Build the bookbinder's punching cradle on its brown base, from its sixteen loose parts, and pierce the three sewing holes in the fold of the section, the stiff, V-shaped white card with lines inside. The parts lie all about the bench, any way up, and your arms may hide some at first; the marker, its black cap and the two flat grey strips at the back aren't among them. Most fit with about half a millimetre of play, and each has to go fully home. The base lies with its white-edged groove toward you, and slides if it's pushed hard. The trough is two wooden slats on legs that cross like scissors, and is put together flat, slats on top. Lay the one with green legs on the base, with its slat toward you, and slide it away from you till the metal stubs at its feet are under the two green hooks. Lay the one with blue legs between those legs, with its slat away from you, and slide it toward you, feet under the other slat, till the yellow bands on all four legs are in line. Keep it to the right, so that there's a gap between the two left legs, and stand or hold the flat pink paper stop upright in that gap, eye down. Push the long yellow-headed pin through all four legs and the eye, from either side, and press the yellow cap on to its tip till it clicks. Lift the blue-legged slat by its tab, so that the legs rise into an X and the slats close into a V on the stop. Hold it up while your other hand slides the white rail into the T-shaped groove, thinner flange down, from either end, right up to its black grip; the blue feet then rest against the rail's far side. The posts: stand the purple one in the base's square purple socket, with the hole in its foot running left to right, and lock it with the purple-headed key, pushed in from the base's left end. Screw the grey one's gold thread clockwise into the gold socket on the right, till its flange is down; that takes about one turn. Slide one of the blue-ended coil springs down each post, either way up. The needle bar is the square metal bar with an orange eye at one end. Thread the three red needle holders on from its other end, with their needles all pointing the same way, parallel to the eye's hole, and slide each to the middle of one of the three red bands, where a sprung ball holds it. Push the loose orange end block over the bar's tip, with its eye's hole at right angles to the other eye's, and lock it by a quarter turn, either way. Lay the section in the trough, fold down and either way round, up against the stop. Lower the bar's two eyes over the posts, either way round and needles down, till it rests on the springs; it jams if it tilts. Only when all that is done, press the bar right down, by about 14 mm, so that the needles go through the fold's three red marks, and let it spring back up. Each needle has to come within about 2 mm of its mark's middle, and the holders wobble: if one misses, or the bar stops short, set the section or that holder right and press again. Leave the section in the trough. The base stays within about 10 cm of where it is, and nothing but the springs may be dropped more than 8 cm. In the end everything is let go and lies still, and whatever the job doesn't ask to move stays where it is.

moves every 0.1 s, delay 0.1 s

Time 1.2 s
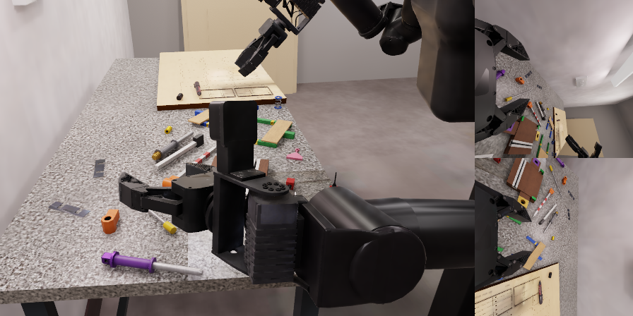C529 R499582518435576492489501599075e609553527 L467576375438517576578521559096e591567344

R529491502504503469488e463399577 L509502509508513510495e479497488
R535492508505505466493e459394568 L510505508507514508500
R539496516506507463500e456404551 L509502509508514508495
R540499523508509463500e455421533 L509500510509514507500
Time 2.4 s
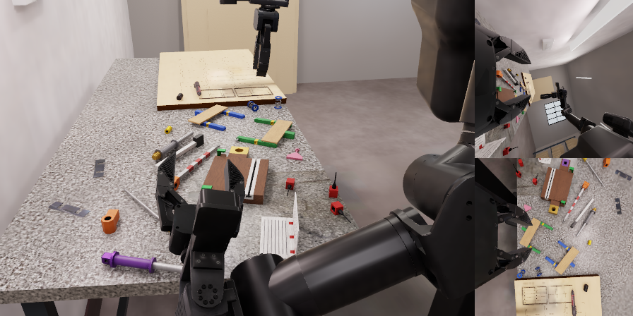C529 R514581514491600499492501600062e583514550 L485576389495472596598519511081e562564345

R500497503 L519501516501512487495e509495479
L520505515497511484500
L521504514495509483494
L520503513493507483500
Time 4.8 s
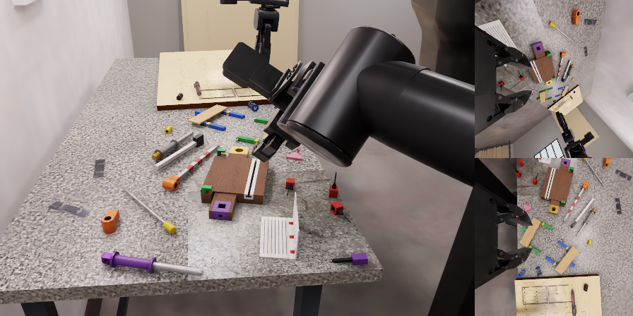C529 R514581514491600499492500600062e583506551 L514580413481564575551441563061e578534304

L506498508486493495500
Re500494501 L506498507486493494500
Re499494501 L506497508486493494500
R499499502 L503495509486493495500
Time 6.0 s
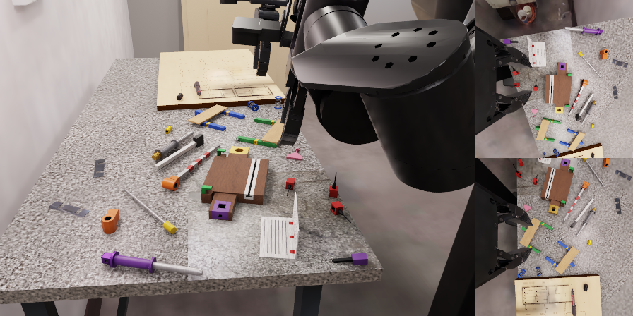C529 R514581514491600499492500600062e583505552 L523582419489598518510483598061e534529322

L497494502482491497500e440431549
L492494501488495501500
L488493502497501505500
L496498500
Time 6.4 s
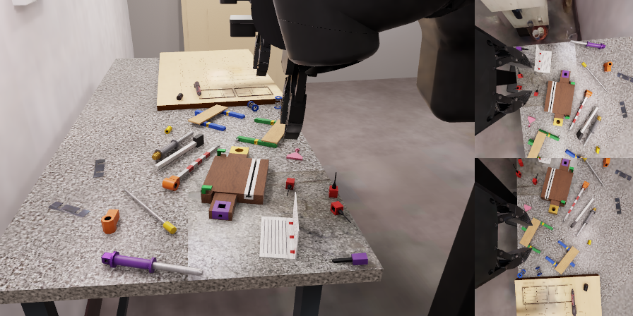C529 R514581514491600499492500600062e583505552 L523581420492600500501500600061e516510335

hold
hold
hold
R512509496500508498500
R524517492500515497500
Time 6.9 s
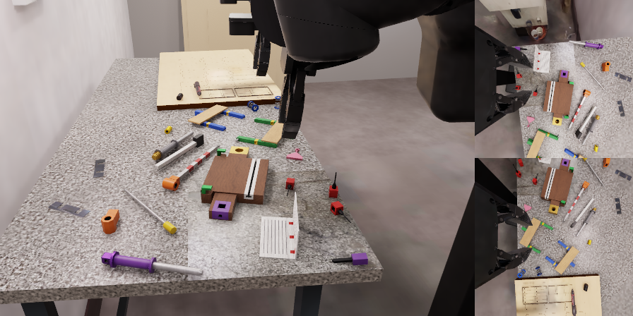C529 R515581514491600500495500600062e584505552 L523581419492600500501500600061e516509335

R522515493499510497500
R520518493499507497500
R520524492500509498500
R527531490500509497500
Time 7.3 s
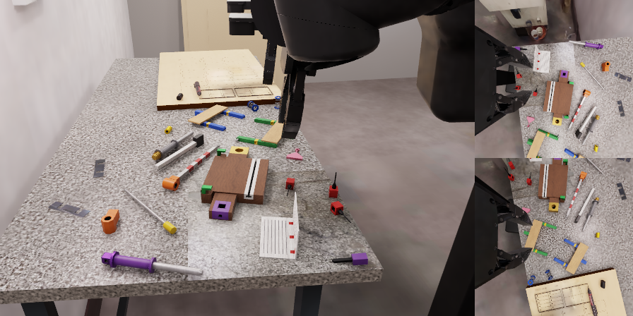C529 R521587512493600501511500599062e590505553 L523581419491600500501500600061e516509335

R519519493499505497500
R518519493499505497486
R519525492499509498486
R525529491499509497490
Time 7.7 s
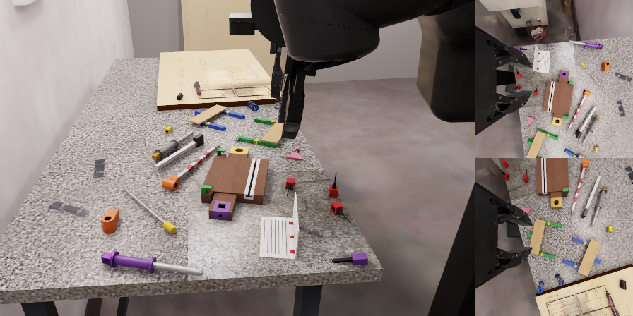C529 R528596509495600501522500598055e594506554 L523581419491600500501500600061e516509335

R518520494500505498500
R513516495500504498494
R511516495499505498494
R511516495499505498495
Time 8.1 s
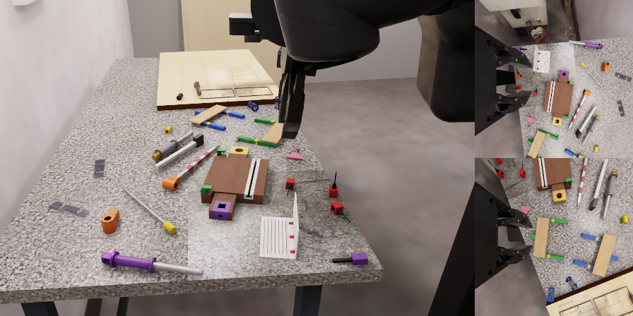C529 R534604508498600501531500595046e597508554 L523581419491600500501500600061e516509335

R509513496500504499500
R508511496
R507509495499502499500
R506508496499503499500
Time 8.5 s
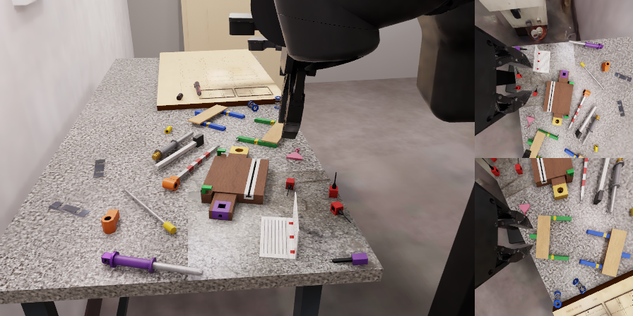C529 R536609507498600501535500594043e597509554 L523581419491600500501500600061e516509335

R506507496
R506507496500502499500
R505507497
R504504497
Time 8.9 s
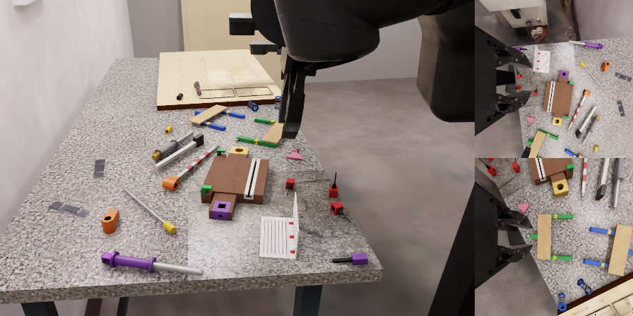C529 R538612506499600501539500592043e598509554 L523581419491600500501500600061e516509335

R503502497
R502501498
R502501498
R501501498
R501500498
R501500498
R501501498
R501501498
R501500498
R502500498
R501501498
R501501498
R502510498500500499485
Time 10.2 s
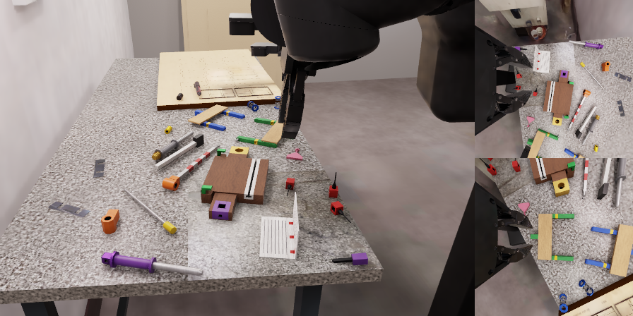C529 R538612506499600501539500592043e598510553 L523581419491600500501500600061e516509335

R502517498500500499485
R504519497499500499489
R503516498
R503513499
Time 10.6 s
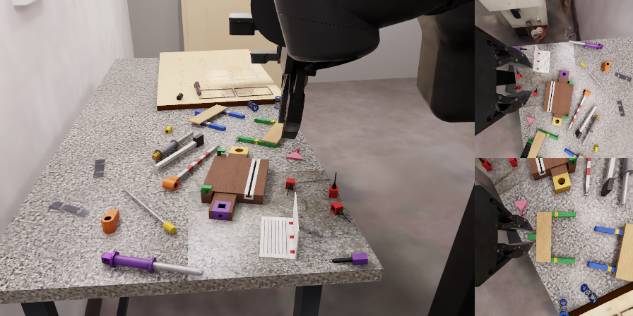C529 R538618506499600500539500592030e596512553 L523581419491600500501500600061e516509335

R502508498
R502507498
R501508498
R502509499
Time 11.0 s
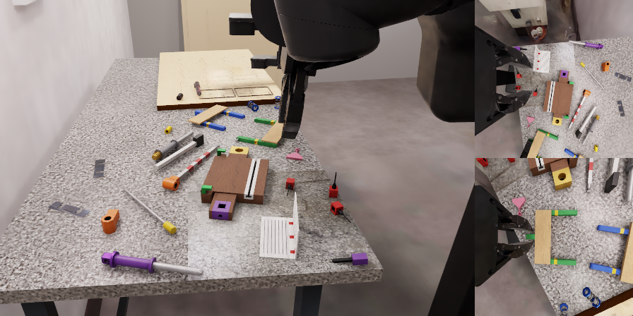C529 R538621506499600500539500592029e596514552 L523581419491600500501500600061e516509335

R502509498
R502507498
R502504498
R501502499
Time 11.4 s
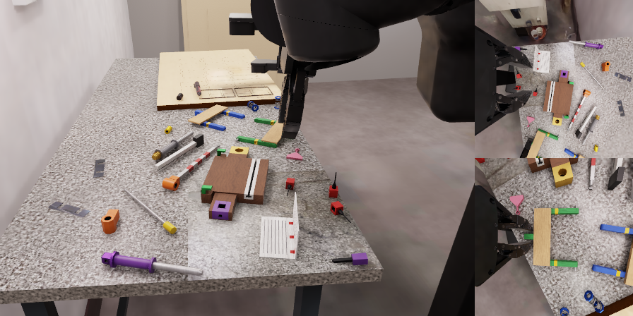C529 R539624506500600500539500592029e595515552 L523581419491600500501500600061e516509335

R501501499500501499471
R501501498500501499471
R501501498500500500481
R501501498500500500485
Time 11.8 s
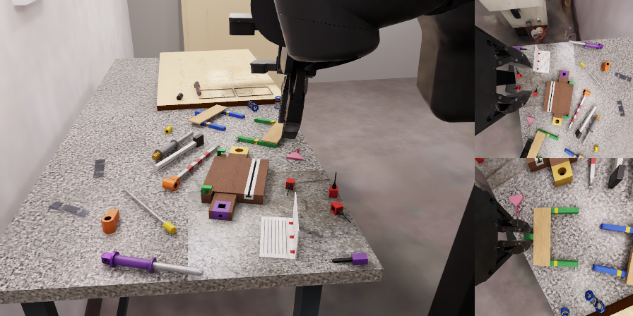C529 R539624506500600500539500592016e595515552 L523581419491600500501500600061e516509335

R501501498500500500485
R502501498500500500485
R502501498
R502501499
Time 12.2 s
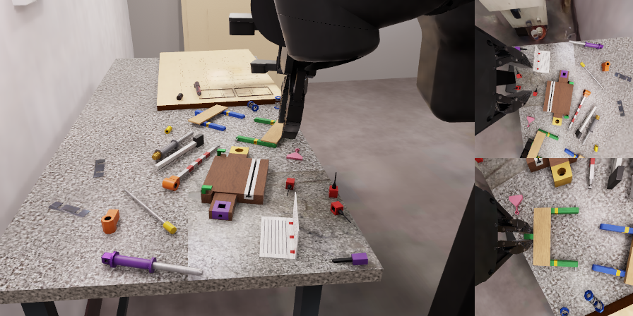C529 R538624506500600501539500592016e595515552 L523581419491600500501500600061e517509334

R502501499
R502501499
R502501499
R502501499
R502501499
R502501499
R502501499
R502501499
R502501499
R502501499
R502501499
R501489499 L496494489499506499500
R501478499 L492489478499513499500
R495470492 L484490472500512500500
R491468484500499501490 L483495471500510500500e517474471
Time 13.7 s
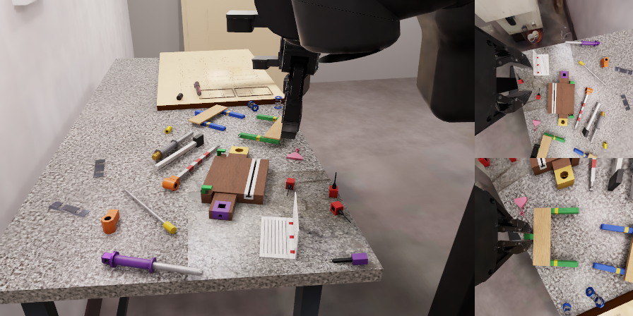C529 R540619505501600501540499592016e596513553 L522579414493600500515501599061e520505329

R491469479499498501490 L484498471499508500500e516476476
R489474475500496502490 L482498469499508500500
R488478469500496502490 L484500470500509500500
R489480465499496501490 L485501469499508500500
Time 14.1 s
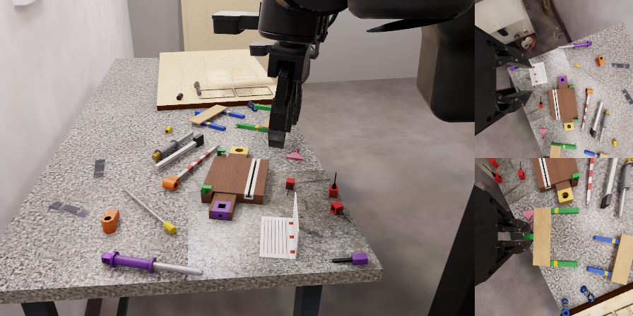C529 R538609497501600501537498593016e593513552 L517578403495600501531501595061e526498318

R489483466499495501490 L486502469499508499500
R489486464499495501490 L485503469500508499500
R490488463499495500490 L485504469500508499500e513492488
R490490463499495500490 L486504469499508499500e511493491
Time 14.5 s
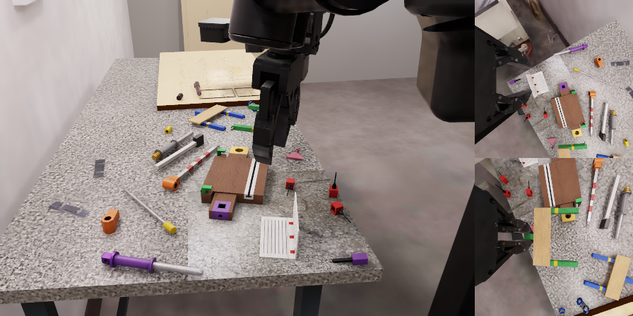C529 R535603484501600501531499595016e585518549 L513579391497600502544500590061e533497312

R489492463499495501490 L484503469499509500500
R489494464499495501490 L485504471500509500500
R490497464500495500490 L486505471499508500500
R490499463500495500490e464504479 L487506472499509500500
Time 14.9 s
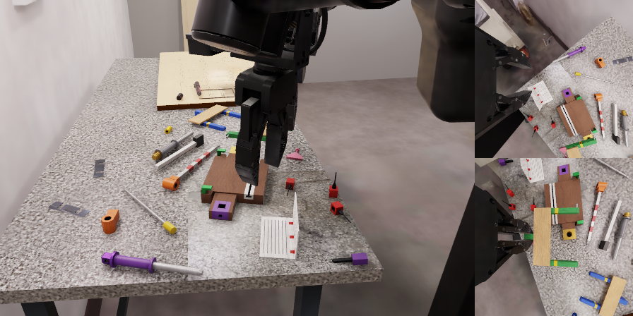C529 R531601469501600500524499597016e574524542 L508581378498600501557501582061e536496309

R491500463499495500490e464499479 L487506474500509499500
R490503466500495500490 L492504485500504499500
R490506466500495500490 L497501495
R493507469500496500490
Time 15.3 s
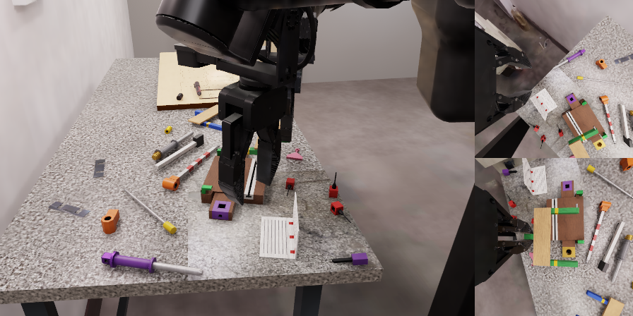C529 R528603455502600500518500598016e561526534 L504583370498600501565501576061e538496308

R494504480e477491485
R496508487500498500490e480486489
R493510492502497501490
R495510491
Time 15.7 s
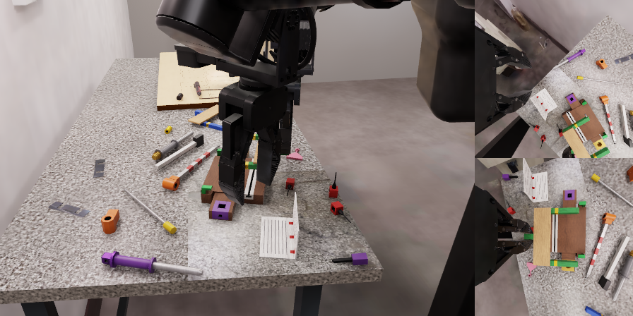C529 R527606446502600499514500599016e553525527 L504583370499600501565500576061e538496308

R497508491
R498507493500499500490e488489493
R499506494e487485494
R495503498
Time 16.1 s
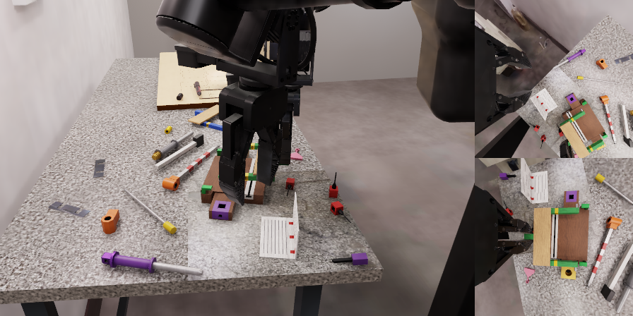C529 R526610443503600499513500599016e550525524 L504583370499600501565500576061e538496308

R496503497500499501490
R497504495
R497504496e490490493
R499502497e491490495
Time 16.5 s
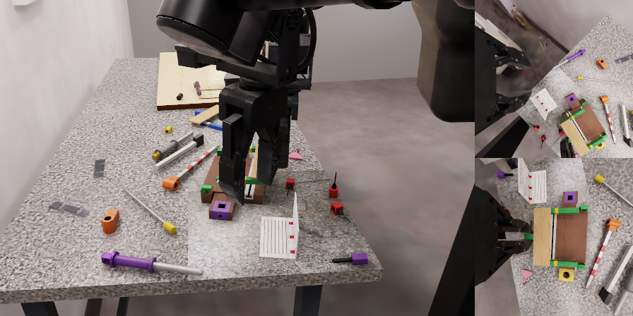C529 R525612441502600499512500599016e547523522 L504583370499600501565500576061e538496308

R497498501
R498498500
R498498500
R498498499
R498498499
R499498500
R499498500
R498498500
R498498500
R498498500
R498499500
R498499500
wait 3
R500503500
R501507500500499500490
R501510500
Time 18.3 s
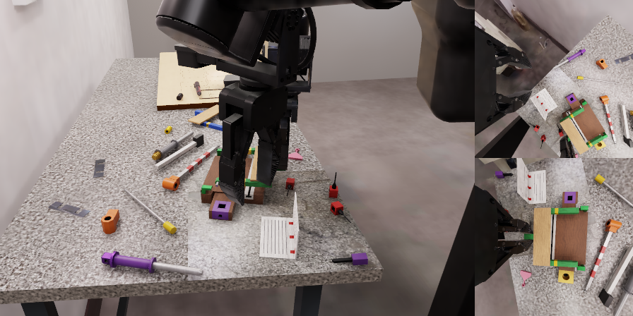C529 R525613441502600500512500599016e546521521 L504583370499600501565500576061e538496308

R502512499
R502509499e495496496
R501505500e494493496
R495501502
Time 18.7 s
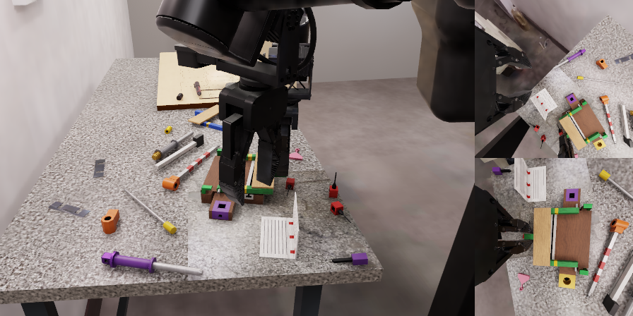C529 R525617441502600499511500599016e545521520 L504583370499600501565500576061e538496308

R493500502
R496500503
R498500504
R498500502500501499490
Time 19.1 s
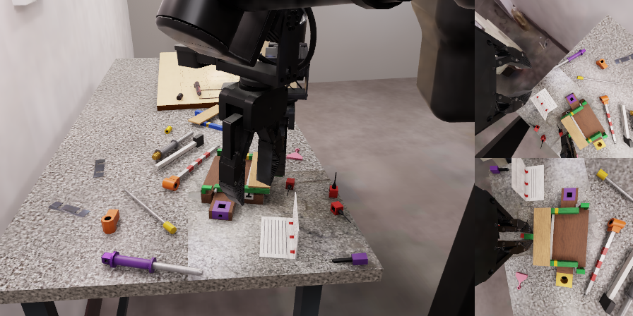C529 R524617442502600500511500599016e544520519 L504583370499600501565500576061e538496308

R497500499500502499490
R496500498500503500490
R496500497500504500490
R495500498e496496496
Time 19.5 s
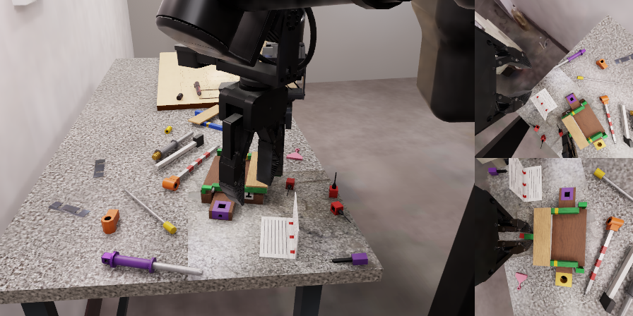C529 R522617441503600499513500599016e544520519 L504583370499600501565500576061e538496308

R494501500501501501490e495494496
R493501501
R493501500
R495500500
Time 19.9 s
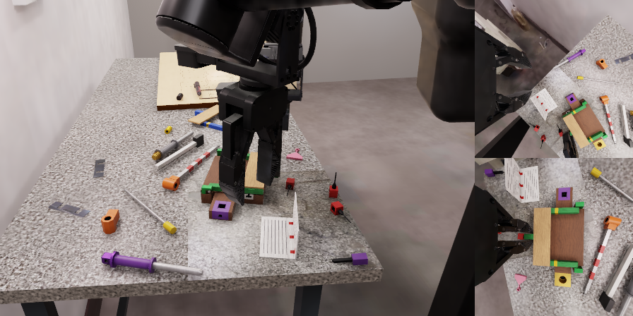C529 R521617441502600500515500599016e542519517 L504583370499600501565500576061e538496308

R498500500
hold
hold
R499500500500500501514
R499500500500500501513
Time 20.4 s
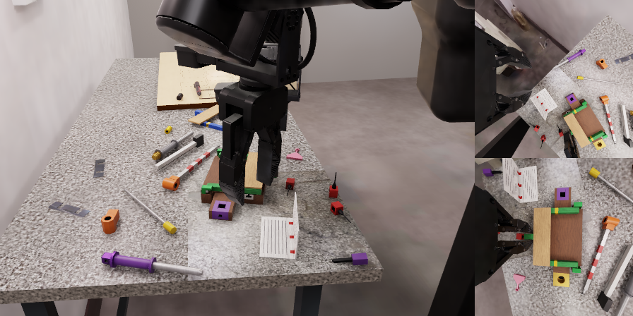C529 R520617441502600500515499599016e542518517 L504583370499600501565500576061e538496308

R499499500499500500511
R500499500499500500505
R500500500
hold
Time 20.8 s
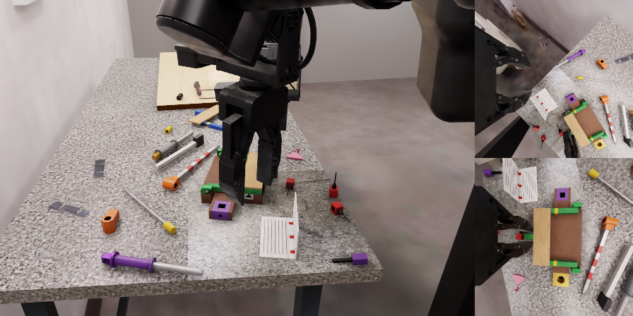C529 R520617441501600500515500599027e542518517 L504583370499600501565500576061e538496308

hold
hold
R506486499
R511472498
R506478498
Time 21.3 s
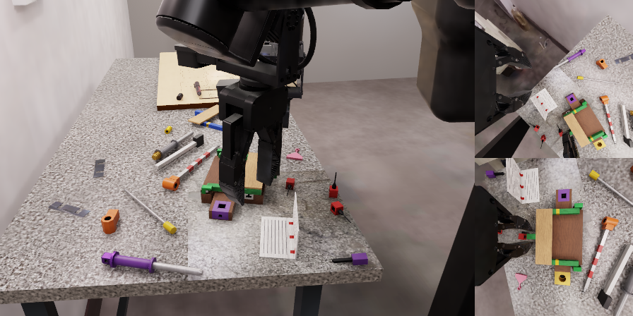C529 R521614441502600500515500599028e543517519 L504583370499600501565500576061e538496308

R496487512499493502500
R490489528499487503500
R488490527500490503500
R488493527500493503500
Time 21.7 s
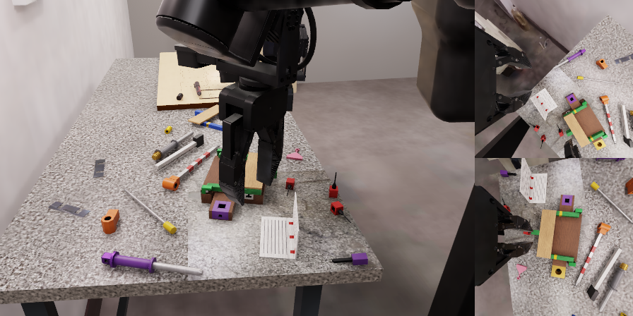C529 R521608446499600498503502600028e545512524 L504583370499600501565500576061e538496308

R488496531499491502500
R485497539500491502500
R489497525500496502500
R490498523500496502509
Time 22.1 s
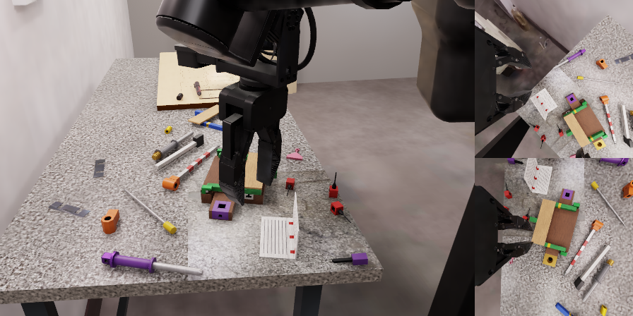C529 R516606458497600497491503600028e549506531 L504583370499600501565500576061e538496308

R490499529499492502509
R485498538500493502507
R490498524501497501500
R490499523500496502509e509500508
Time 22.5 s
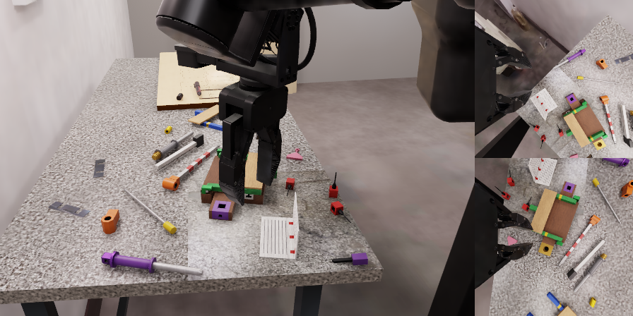C529 R512606468495600495481504598036e553503535 L504583370499600501565500576061e538496308

R490500530499492502508e512500510
R487500537499494502506
R492499522500497501500
R490498522500496501509
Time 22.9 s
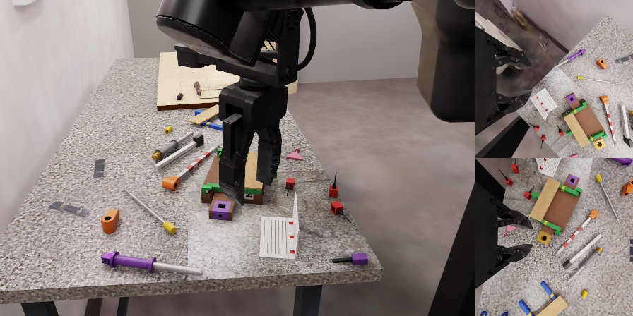C529 R509606479493600493472504596043e557502539 L504583370499600501565500576061e538496308

R488499528499493502509
R485499537500493502507
R491499523500496501500
R490498522500497502509
